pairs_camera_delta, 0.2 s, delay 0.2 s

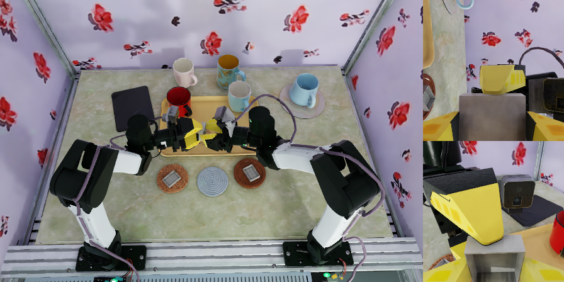R -18 -28 919, -95 -12 29, 26 -82 51, 36. L -39 -27 920, 97 -18 13, 2 -52 -85, 50. Camera 955, 0 -51 -86

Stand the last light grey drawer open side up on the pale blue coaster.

R: grip=-4 | L: rotation rx=+0.1 ry=+0.0 rz=+0.0 grip=+17
